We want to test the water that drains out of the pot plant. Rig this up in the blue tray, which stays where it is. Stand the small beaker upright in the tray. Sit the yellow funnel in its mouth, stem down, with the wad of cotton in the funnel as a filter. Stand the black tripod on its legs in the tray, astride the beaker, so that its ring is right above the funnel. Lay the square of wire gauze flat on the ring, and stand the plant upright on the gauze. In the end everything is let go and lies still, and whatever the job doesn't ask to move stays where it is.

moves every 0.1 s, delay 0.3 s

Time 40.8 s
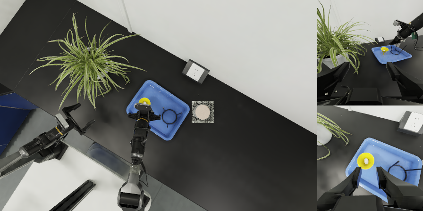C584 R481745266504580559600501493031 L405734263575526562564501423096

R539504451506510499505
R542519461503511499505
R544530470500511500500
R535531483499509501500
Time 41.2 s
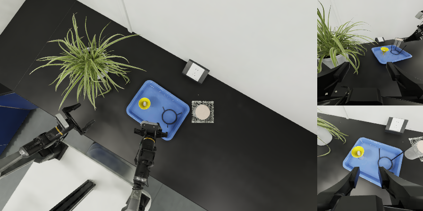C584 R491738248509575566599500486040 L405734263575526562564501423096

R526529490498507501500
R513521497498504501500
R506518500498502502500
R502517502497501502500
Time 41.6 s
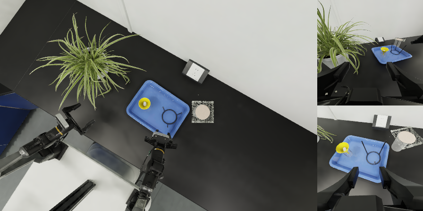C584 R505743237517573566597499476043 L405734263575526562564501423096

R501517502497501502500
R500516501497501502500
R500516501497501502500
R500513501498501502500
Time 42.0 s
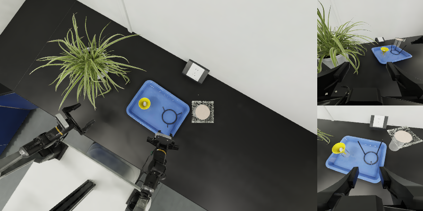C584 R507744237519572567597499474043 L405734263575526562564501423096

R499508501
R499503500
hold
hold
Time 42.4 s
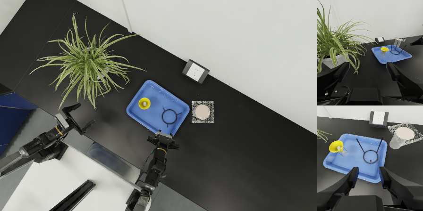C584 R507747237518574565596500473043 L405734263575526562564501423096

hold
R501505504
R502510508
R505518514
R506521517
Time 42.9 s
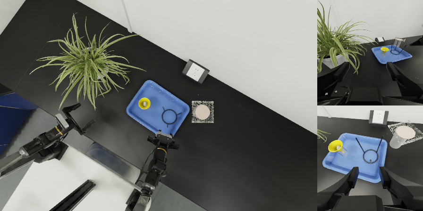C584 R507748237518574565596500473043 L405734263575526562564501423096

R505514515
R504509515
R504506514501500499500
R504506514
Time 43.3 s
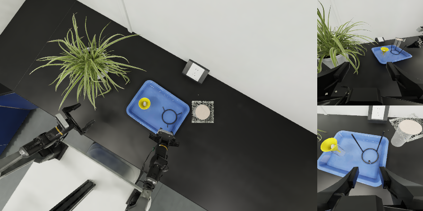C584 R509755240518575563596501471043 L405734263575526562564501423096

R503503511
R502501510
R502499509
R502499509
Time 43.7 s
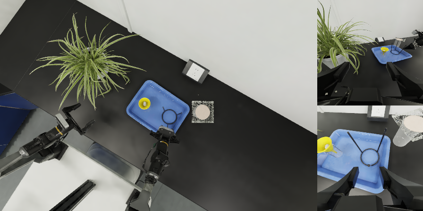C584 R510760243518576563596501471043 L405734263575526562564501423096

R502499509
R502497508
R501496507
R501496508
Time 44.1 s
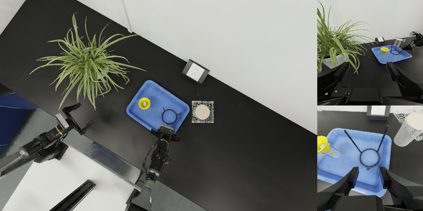C584 R510762245518576562596501471043 L405734263575526562564501423096

R501494507502499499460
R500493505502499499460
R500492504502499499472
R500492504502499498492
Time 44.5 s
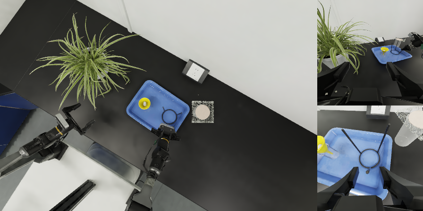C584 R511764247518576562596501470036 L405734263575526562564501423096

R500492503
R500491503
R500492503
R501493503
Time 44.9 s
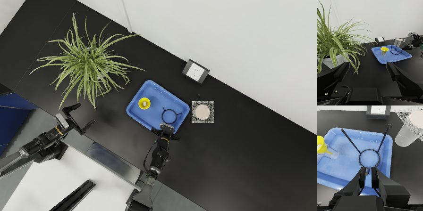C584 R511764247518576562596501471005 L405734263575526562564501423096

R501493502
R502493502
R502493502
R501494502
R501495501
R501497501
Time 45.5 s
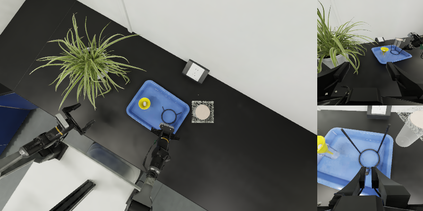C584 R510764247518576563596501471005 L405734263575526562564501423096

hold
hold
hold
hold
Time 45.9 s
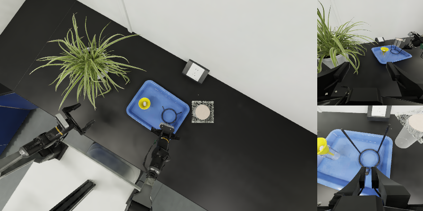C584 R511763248519575563596501471005 L405734263575526562564501423096

R500495500 L505499500497500497500
R500490500 L510498500493500494500
R497479500501501501496 L522496500486500488495
R494471500501501502496 L533491500480500481495
R488470502506506505496 L541487500476499476490
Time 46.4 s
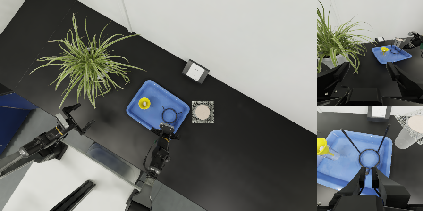C584 R511762248519575564596500471005 L405734263574526561564499423096

R484472504511510508496 L544486500474498474490
R478477507519515513496 L545485500473498473490
R476480509524518516496 L545484501473498473490
R475482511527518519496 L544483500473498472490
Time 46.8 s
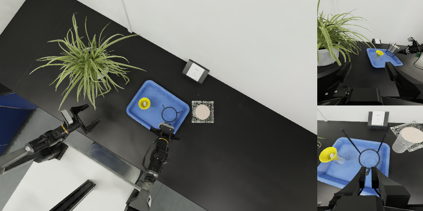C584 R509752249520572567595503468005 L415734263578526557562471427086

R474480512528517522496 L544482499473498472490
R475478513529513525496 L544480499473498472490
R476477513530509528496 L544479499474498471491
R474477513529504529496 L543478498474499471490
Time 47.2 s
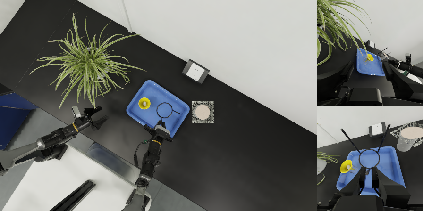C584 R501745252523558578585528455005 L430733264582522553553435445071

R473477513528501529496 L543477498474499470491
R473476513526498530496 L541476498475499471490
R473476513525496531496 L539475497477499471492
R473478513523494532496 L529475497483499476493
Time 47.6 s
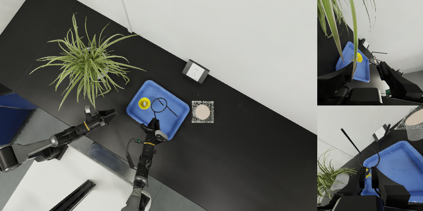C584 R493739256519540590564564458005 L444732265584515552533410472057

R473482512521492533496 L521474497488500481500
R474486511519490533496 L511475497495500487500
R475487510517489532496 L505475496499501491500
R481489508513490525496 L501476495501501493500
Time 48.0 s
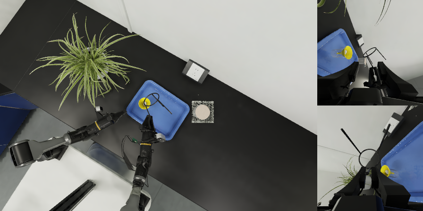C584 R485730260508520598536591479005 L456732265585508552511401498046

R485491506510492519496 L500476495502501494500
R492494504507495510496 L500476495503501494500
R496495503505498505496 L500476495503501494500
R499496502504499501496 L500478496503501495500
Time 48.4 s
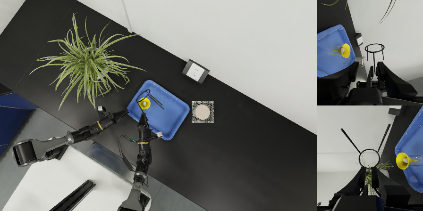C584 R478727262495506600506600494005 L458732266585507552506400503045

R500496502503499500496 L499482497502500496500
R500496502503500500496 L499488498
R500497502504500501496 L499495499
R500497501503500500496
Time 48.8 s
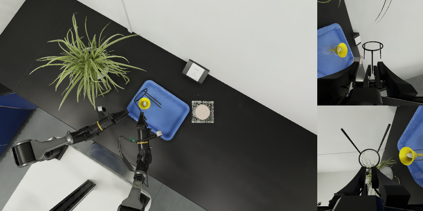C584 R476726263492503600500600497005 L459728265585503552502400502045

R501498501
hold
hold
hold
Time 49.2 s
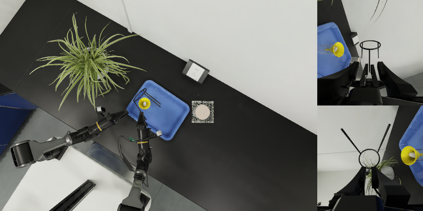C584 R476725263491501600499600499005 L459726264585501552501400501045

hold
hold
hold
L506499504
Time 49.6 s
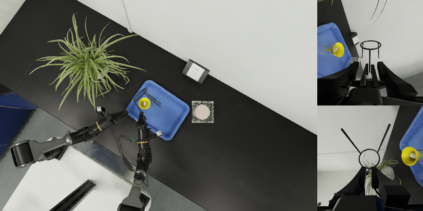C584 R476725263492501600500600499005 L459726264585501552501400500045

L512497507500501499500
L519496511
L522502512499502500500
L521506512
L515507509
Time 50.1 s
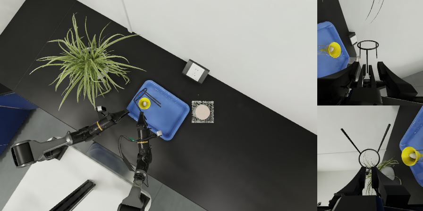C584 R476725263492500600500600499005 L461723265585498552498400499045

L512507508
L510506508
L510505508
L509505507
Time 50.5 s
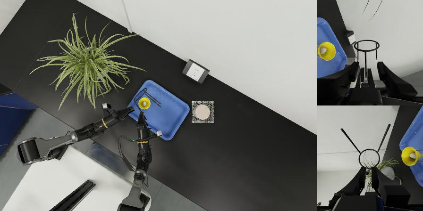C584 R476725263492500600500600499005 L467723268586497551497400500045

L508505506
L508504506
L508504506499501501500
L505503505499501501460
